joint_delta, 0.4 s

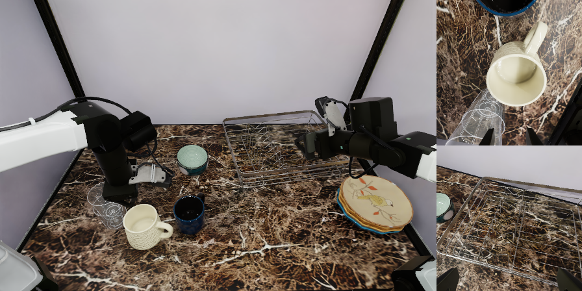R joints 27 65 51 -16 2 1, 339 -246 247, 79 33 -51, 39 -92 0, 92. L joints -41 85 75 -77 -3 40, 202 237 168, 6 2 -100, -99 -15 -7, 31. Camera -179 20 667, 76 -1 -65, -1 -100 0

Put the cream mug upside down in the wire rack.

L521556470603502592501
